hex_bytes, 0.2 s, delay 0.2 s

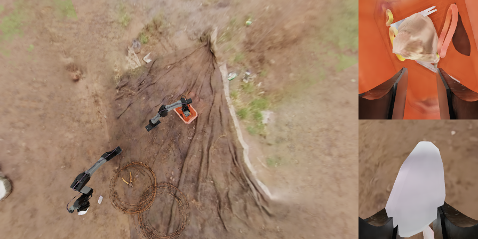R -1058 1321 -759, -36 21 -91, -82 39 42, 26. L 88 1291 376, 25 88 -39, -93 11 -35, 32. Camera 1497, 0 98 20, 100 0 0

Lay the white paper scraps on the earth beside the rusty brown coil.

6649068AC7D87F37FEFFF8037F67FF7F680A7FDA2F
